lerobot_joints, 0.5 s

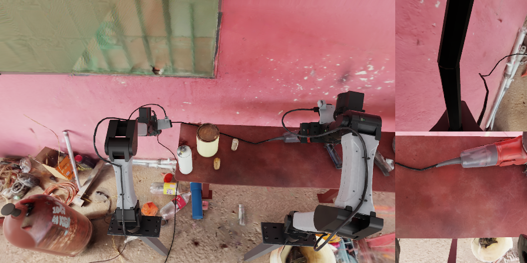R joints -12 77 99 -85 -6 -12, 274 -347 301, 46 2 -89, 3 -100 -1, 98. L joints 2 128 72 9 10 76, 534 300 -21, 68 -16 -72, -73 -26 -63, 4. Camera -184 38 959, 57 4 -82, 5 -100 -1
{"right_j1.pos": -11.8, "right_j2.pos": 77.2, "right_j3.pos": 98.5, "right_j4.pos": -84.8, "right_j5.pos": -6.5, "right_j6.pos": -11.8, "right_grip.pos": 100, "left_j1.pos": 2.4, "left_j2.pos": 128.1, "left_j3.pos": 72.5, "left_j4.pos": 8.6, "left_j5.pos": 10.5, "left_j6.pos": 76.3, "left_grip.pos": 4}

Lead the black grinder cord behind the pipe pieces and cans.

{"right_j1.pos": -11.8, "right_j2.pos": 77.2, "right_j3.pos": 98.5, "right_j4.pos": -84.8, "right_j5.pos": -6.5, "right_j6.pos": -11.8, "right_grip.pos": 100, "left_j1.pos": 2.6, "left_j2.pos": 130.5, "left_j3.pos": 69.3, "left_j4.pos": 8.1, "left_j5.pos": 10.4, "left_j6.pos": 76.1, "left_grip.pos": 0}
